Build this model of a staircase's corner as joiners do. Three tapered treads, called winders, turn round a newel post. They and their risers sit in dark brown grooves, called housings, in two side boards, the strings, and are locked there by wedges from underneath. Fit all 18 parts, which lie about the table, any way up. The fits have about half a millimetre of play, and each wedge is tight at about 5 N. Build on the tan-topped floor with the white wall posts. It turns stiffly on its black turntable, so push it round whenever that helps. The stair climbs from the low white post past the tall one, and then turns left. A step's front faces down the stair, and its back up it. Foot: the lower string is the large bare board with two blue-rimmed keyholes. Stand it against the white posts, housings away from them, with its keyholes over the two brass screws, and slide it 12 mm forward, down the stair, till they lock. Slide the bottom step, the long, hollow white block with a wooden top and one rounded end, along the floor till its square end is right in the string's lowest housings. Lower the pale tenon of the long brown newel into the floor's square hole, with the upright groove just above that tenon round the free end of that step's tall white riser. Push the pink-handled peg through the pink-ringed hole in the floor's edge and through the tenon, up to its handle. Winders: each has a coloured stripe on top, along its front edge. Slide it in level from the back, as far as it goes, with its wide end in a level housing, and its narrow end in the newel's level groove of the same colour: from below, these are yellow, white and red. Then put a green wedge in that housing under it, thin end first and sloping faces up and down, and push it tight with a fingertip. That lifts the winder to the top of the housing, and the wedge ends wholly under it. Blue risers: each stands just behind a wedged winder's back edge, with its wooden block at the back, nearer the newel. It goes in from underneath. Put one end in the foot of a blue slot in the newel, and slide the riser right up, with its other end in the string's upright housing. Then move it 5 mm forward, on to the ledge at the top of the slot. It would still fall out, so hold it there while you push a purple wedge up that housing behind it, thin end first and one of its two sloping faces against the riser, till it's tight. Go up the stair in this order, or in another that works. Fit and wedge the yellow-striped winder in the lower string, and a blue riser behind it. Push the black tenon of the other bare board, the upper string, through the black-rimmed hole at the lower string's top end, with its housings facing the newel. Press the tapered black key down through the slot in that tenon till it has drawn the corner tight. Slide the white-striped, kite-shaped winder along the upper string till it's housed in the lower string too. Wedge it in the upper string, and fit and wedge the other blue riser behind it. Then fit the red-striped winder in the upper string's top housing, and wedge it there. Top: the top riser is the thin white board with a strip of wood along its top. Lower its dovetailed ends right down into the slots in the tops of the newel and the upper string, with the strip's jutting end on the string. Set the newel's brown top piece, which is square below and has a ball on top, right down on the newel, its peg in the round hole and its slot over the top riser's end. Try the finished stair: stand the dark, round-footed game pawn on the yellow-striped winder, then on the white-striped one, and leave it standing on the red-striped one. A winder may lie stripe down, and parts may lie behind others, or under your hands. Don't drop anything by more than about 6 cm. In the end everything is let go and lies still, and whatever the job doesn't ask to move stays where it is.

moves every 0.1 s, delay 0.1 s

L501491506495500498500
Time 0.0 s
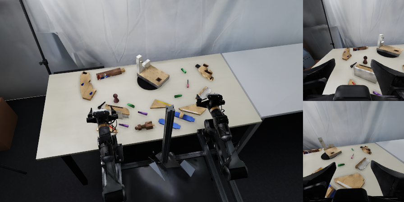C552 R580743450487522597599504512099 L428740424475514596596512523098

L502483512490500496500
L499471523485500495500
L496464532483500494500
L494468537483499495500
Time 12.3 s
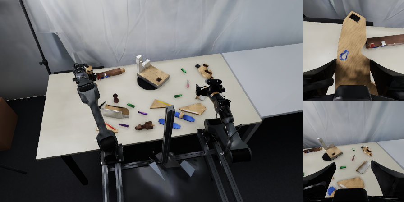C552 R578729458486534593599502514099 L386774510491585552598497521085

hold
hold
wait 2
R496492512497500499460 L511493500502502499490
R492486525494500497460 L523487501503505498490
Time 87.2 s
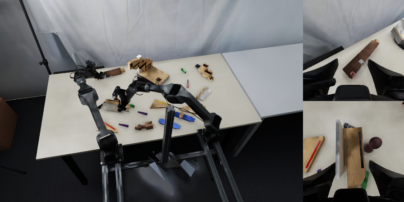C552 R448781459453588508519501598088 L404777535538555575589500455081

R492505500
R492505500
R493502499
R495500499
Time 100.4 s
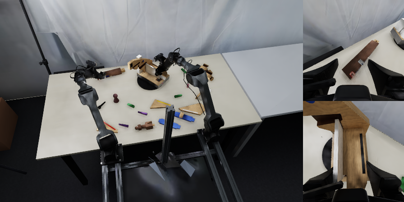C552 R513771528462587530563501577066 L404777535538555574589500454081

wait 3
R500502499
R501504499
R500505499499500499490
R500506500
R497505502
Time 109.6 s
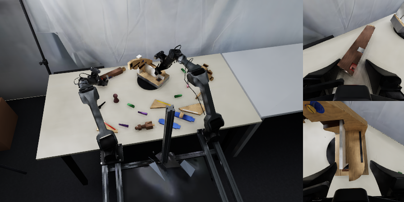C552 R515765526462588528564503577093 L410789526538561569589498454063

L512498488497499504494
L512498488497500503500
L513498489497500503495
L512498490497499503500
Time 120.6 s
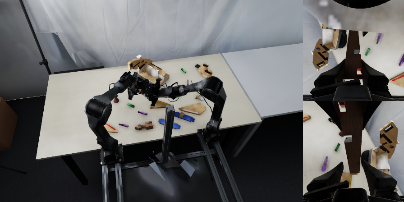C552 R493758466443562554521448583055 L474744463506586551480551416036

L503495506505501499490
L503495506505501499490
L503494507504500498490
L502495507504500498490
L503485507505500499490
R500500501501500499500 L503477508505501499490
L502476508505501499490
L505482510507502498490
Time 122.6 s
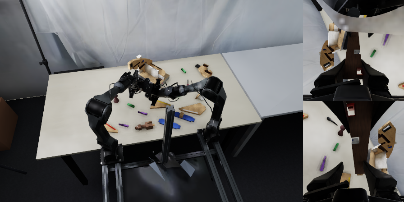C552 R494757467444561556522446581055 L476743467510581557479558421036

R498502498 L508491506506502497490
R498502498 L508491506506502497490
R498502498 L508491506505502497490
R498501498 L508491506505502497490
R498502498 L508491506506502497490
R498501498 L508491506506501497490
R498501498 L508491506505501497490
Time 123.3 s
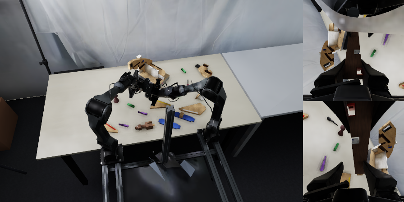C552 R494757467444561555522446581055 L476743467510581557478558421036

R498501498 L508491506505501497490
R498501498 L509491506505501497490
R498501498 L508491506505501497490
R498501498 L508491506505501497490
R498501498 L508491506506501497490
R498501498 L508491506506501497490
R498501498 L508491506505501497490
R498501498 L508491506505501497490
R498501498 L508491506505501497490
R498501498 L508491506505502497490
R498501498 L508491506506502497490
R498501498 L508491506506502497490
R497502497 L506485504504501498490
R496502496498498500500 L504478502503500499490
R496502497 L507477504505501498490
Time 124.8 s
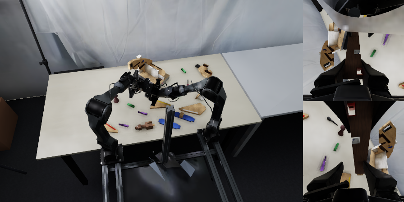C552 R494757466443561555521447582055 L476742467509582557478557421036

R497502499 L511478507507501496490
R498501500 L517480511510503494490
R498501500 L520479513512504493490
R498502500 L521479515513504492490
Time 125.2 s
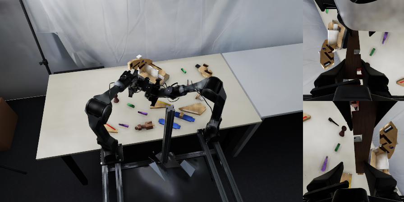C552 R493757466443562554521447582055 L475741467508582556478557421036

R498502499 L523479516514504491490
R498502499 L524479515514504490490
R498502499 L525479514514504490490
R497502498 L526480514513505490490
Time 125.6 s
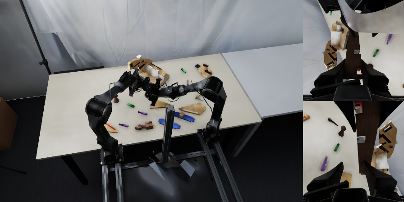C552 R494757467443562555522447582055 L477740469510579560477561424036

R497502498 L524480512512504490490
R497502497 L523481510510504491490
R496502497 L522481508509503492490
R496502496 L521481507509503492490
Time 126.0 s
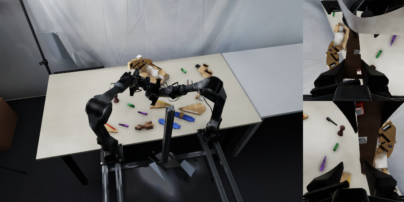C552 R494757467444561555523447582055 L478740471512577563477564426036

R496502496 L521481507509503492490
R496502496 L521481507509503492490
R496502496 L521481507509503492490
R496502496 L521481507509503492490
R496502497 L521482507509503492490
R496502497 L520483506508503492490
R496502497 L519483506507503492490
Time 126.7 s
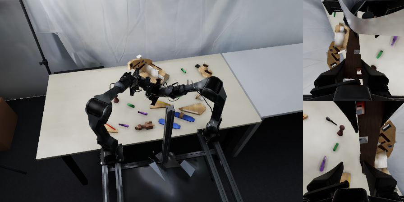C552 R494757468444562555523447582055 L478740471512576564477565427036

R496502496 L519483506507503492490
R496502497 L519483506507503493490
R496502496 L519483505507503493490
R496502496 L519483505507503492490
R496502496 L519483505507503492490
R496502496 L519483506507503492490
R496502497 L519483506507503493490
R496502497 L519483505507503492490
R496501496 L519483505507503492490
R496502496 L519483505507503492490
R496502496 L519483505507503492490
R495499506503498500500 L519483505507503492490
R494496515507498499500 L519483506507503492490
R495496513507498499500 L519483505507503492490
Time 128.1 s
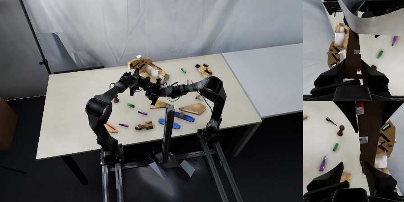C552 R494757468443561555523447582055 L478740472512576564477565427036

R494495517508499499500 L520483505507503493490
R494494520508500499500 L522484503507503493490
R495493523509501499500 L521484503507503493490
R496492523509501500500 L522485502506504493490
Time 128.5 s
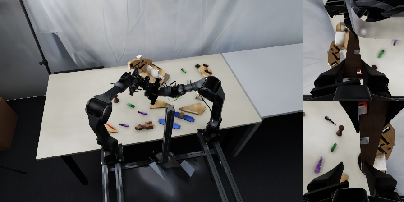C552 R493757471443559557520443580055 L477739473512575565479566428036

R497491522509502500500 L522485501506504493490
R498491520507502501500 L522486500505505493490
R497491520507503501500 L522486500505504493490
R497492522507503501500 L521487499505504494490
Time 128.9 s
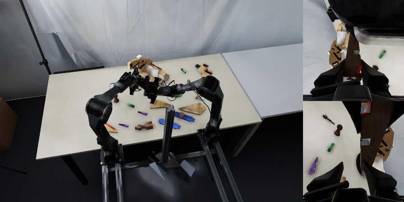C552 R492758473443558558518440578055 L477739473512574566479567429036

R496492523507503501500 L521487499504504494490
R497492523506503501500 L521487499504505494490
R499491521506503502500 L522488498504505494490
R501492519505503502500 L522488498504505494490
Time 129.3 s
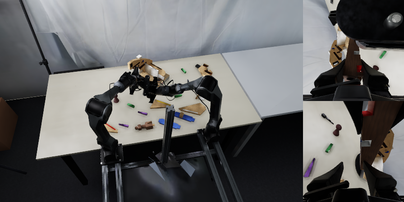C552 R490758475443557559517438577055 L477738474512574567479567429036

R501492517505503502500 L522488497504504494490
R501492516505504502500 L522489497504504494490
R501492516504504502469 L521489497504504494490
R501492515504504502469 L521489497504505495490
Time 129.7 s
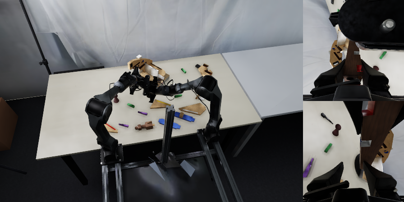C552 R491757476443556560519437576041 L478738473513574566480567429036

R500494512503503501483 L521488498504505495490
R499497508 L521487499505505494490
R499498507 L520487499505504494490
R499498507 L520487499505504494490
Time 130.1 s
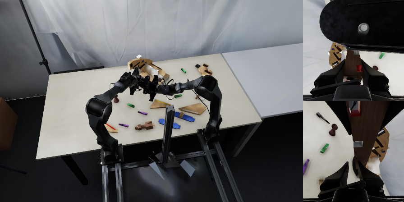C552 R491756477444555562520436575025 L478739473513574566479567429036

R498497507 L520487499504504494490
R499497507 L520487499504504494490
R499497507 L520487499505504494490
R498497507 L520487499505504494490
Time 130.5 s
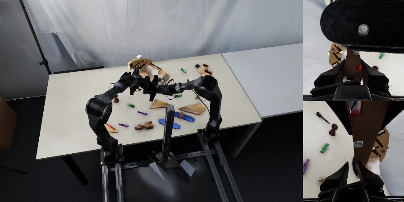C552 R491756477444555562520436575025 L478739473513574566479567429036

R498498507 L520487499504504494490
R498497507 L520487499505504494490
R499497507 L520487499505504494490
R499497507 L520487499504504494490
R498497507 L520487499505504494490
R503501501501500500500 L519487500505504494490
R507504495499498500500 L519487500505504494490
R507504495 L519487500505504494490
R511504496500499500530 L518486501505504494490
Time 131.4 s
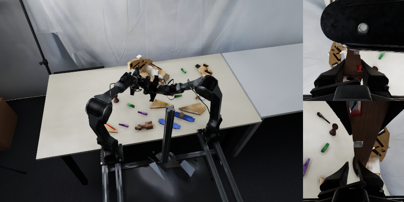C552 R492757477443555561519437575025 L479739472514574565479567428036

R513504496500499499530 L516485502505503495490
R514502498500500500517 L514486502505503496490
R513498502 L511487502505502496490
R512498503 L508487503505501496490
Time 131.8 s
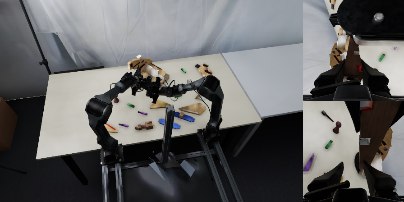C552 R496759474443557559517438576054 L482739472516574565479567429036

R512498503 L506488504504501497490
R512498502 L504488504504501497490
R512498502 L503488504504501497490
R510497503 L502489504504501498490
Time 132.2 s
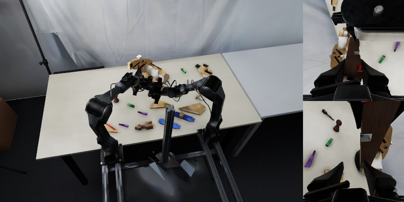C552 R498759474443557559517438577054 L483738472518574565480568429036

R507496504 L501489504505501499490
R504496504 L500489505505501499490
R504496504 L500489505505501499490
R503496504 L501489504505501499490
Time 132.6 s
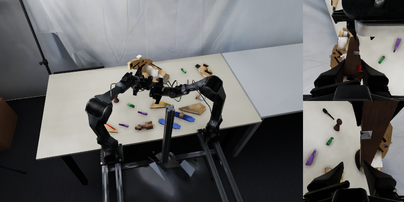C552 R499759473443558559516438577054 L483738472518573565480568429036

R503496505 L500489505505501499490
R503495505502501501500 L500489505505500499490
R503495505502501501500 L500490504504500499490
R503495505502502501500 L500490504504500499490
R503495505502502501500 L500489504505501499490
R503495504 L500490504504501499490
R502495504502501502500 L500490504504501499490
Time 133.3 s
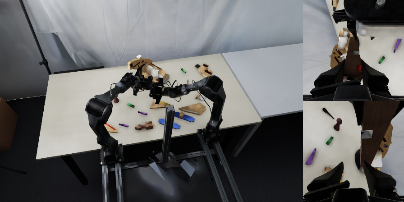C552 R500760474444558559516438577054 L483738472518573565481568429036

R502495504502501502500 L500490505505501499490
R502495504502501502500 L500490505505501499490
R503495504 L500490504504501499490
R503495504 L500490504504501499490
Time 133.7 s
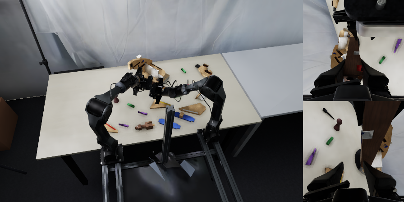C552 R499759473443558559516438577054 L484738472519573566480568430036

R503496504 L499490504504501499490
R503496505502502502500 L499490504504500499490
R503495504502502502500 L499490504504500499490
R503496504 L499490504504500499490
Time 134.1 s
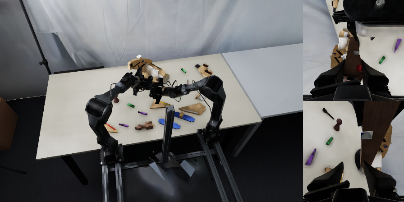C552 R499759474443557559517438576054 L484738472519573566480568430036

R503496504 L499490504504500499490
R503496504 L499490504504500499490
R503496504 L499490504504500499490
R503496504 L499490504504500499490
R503496504 L499490504504500499490
R503496504 L499491504504500499490
R502496503 L499493504503500499490
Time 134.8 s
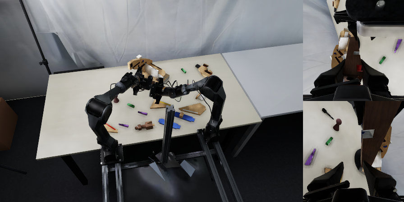C552 R500759474443557560517437576054 L484737472519572567480569431036

R502497503 L500496503
R501499502 L500497502
L500497502
L500498502
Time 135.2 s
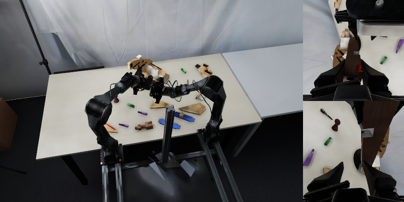C552 R500758474443556560518437575054 L484736472520571567481570431036

L500498502
L500498502
L499498502
L499498502
L499498502
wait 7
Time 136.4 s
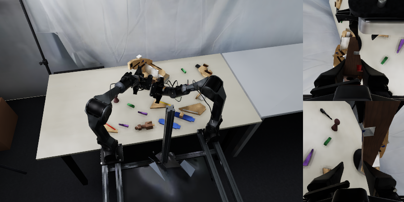C552 R500758475443555561519437575054 L484736473520571568481571432036

hold
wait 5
R500495501502499501506
R499490503503498502506
R498482505506496505500
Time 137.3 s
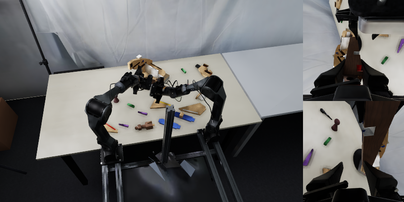C552 R500758475443555561518436575058 L484736473520571568481571432036

R497476507508494507500
R494472507509493509500
R492472506509492509500
R491479504507493507500
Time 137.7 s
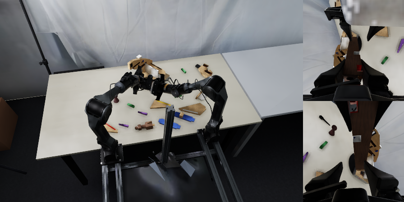C552 R499751477435546561519432570059 L484736473520571568481571432036

R491486503505495505500
R492491503503496504500
R494494503502498502500
R495496503
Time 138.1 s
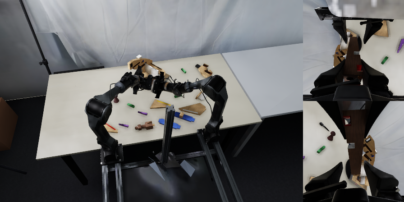C552 R497747478429538560518429568059 L484736473520571568481571432036

R496498502
R497498502
R497499502
R497499502
R497499502
R497499502
R497499502
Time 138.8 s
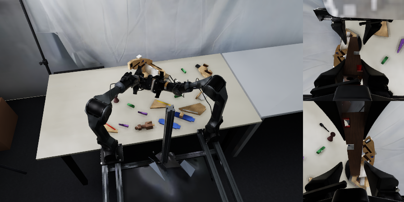C552 R497746479429538560518429568059 L484736473520571568481571432036

R498499501
hold
hold
hold
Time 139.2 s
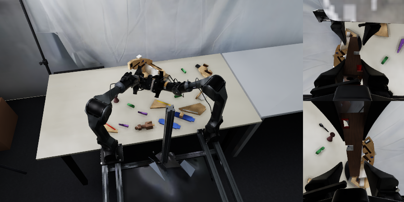C552 R496746479429538560518428567059 L484736473520571568481571432036

R495502504
R491504508
R490505509
R492504508499501501500
R494503507
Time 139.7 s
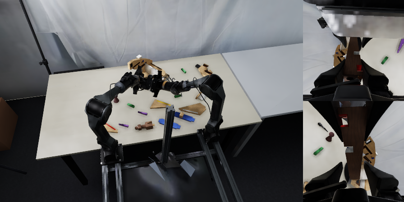C552 R494748481429538559518428567059 L484736473520571568481571432036

R494502506
R494501506
R494501506
R495501506
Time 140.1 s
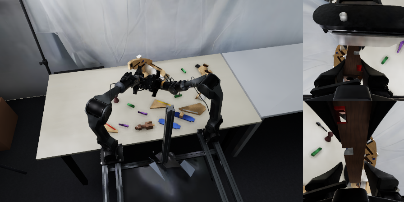C552 R491749483429538560518429568059 L484736473520571568481571432036

R497500504
R499499502
hold
hold
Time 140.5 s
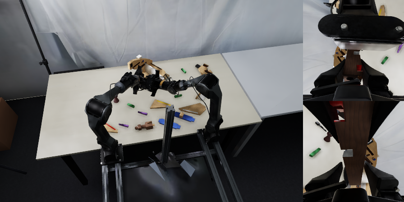C552 R491749484429538560518429568059 L484736473520571568481571432036

R500499501500501501464
R500499501500501501464
R500499501500500501478
R500501499500500500488
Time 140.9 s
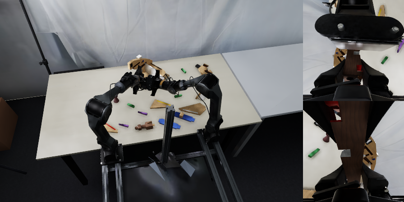C552 R491749485430538560520429567036 L484736473520571568480571432036

R500501499500500500488
R500501499500500500488
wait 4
L501500500500500500514
L501500500500500500513
L500500499500500500508
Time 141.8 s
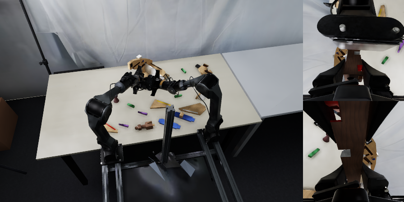C552 R491749484430538560519429568036 L484735473520570569481572433048

L499503498
L499503498
L499503498
L499503498
L499504498
L495501489497499502500
L491497480495499503500
R513494501498502505490 L485493475495495500500
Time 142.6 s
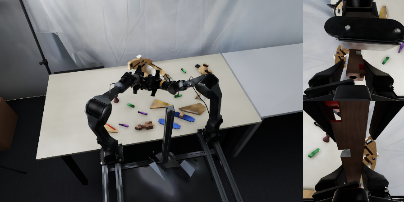C552 R491749484429537560520429567036 L483734472520570569481572433048

R527488503497504511490 L482493474495492496500
R538487505494507515490 L480498477495488492500
R542485506492507518490 L477506480493485490500
R529485505494505515490 L481514485492488493500
